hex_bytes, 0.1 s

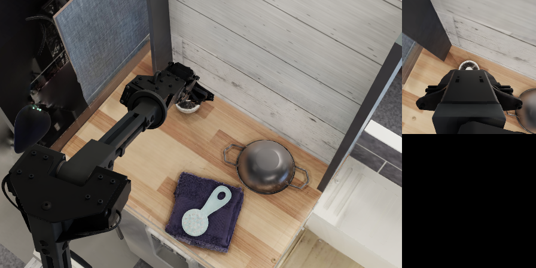R -27 792 455, 10 89 44, 98 -1 -21, 38. Camera 862, 0 90 43, 100 0 0

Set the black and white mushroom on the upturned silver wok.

8008008008008008004FE
